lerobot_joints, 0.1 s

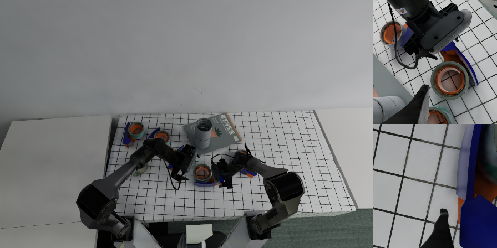R joints 17 97 -39 32 39 -107, 211 -147 41, -6 33 -94, 98 17 0, 65. L joints -37 90 -68 -42 58 107, 212 -8 215, -7 -64 -77, -84 45 -30, 97. Camera -95 20 1066, 52 -1 -85, -1 -100 0
{"right_j1.pos": 16.7, "right_j2.pos": 96.6, "right_j3.pos": -39.0, "right_j4.pos": 31.8, "right_j5.pos": 38.8, "right_j6.pos": -106.9, "right_grip.pos": 67, "left_j1.pos": -37.4, "left_j2.pos": 89.6, "left_j3.pos": -68.3, "left_j4.pos": -41.7, "left_j5.pos": 58.4, "left_j6.pos": 106.7, "left_grip.pos": 99}

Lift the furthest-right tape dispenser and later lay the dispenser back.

{"right_j1.pos": 16.3, "right_j2.pos": 97.1, "right_j3.pos": -38.3, "right_j4.pos": 32.6, "right_j5.pos": 37.7, "right_j6.pos": -107.8, "right_grip.pos": 75, "left_j1.pos": -37.5, "left_j2.pos": 89.7, "left_j3.pos": -68.5, "left_j4.pos": -41.5, "left_j5.pos": 58.8, "left_j6.pos": 106.6, "left_grip.pos": 100}
